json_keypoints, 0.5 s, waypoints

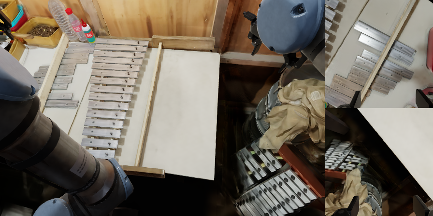R 463 -178 334, 0 0 -100, 64 77 0, 77. L 489 662 296, 0 -1 -100, -56 83 0, 78. Camera 81 7 771, 43 13 -89, 16 -98 -7
{"right": {"points": [462.8, -177.1, 454.5, 432.3, -215.1, 334.5, 494.5, -140.1, 334.5]}, "left": {"points": [489.4, 662.6, 416.2, 461.7, 702.4, 296.1, 516.3, 621.4, 296.3]}}

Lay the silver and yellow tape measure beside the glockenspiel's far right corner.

{"right": {"points": [462.7, -176.9, 454.5, 432.1, -215.1, 334.5, 494.6, -139.6, 334.5]}, "left": {"points": [541.1, 833.4, 309.5, 507.8, 869.2, 189.3, 573.6, 796.0, 189.6]}}
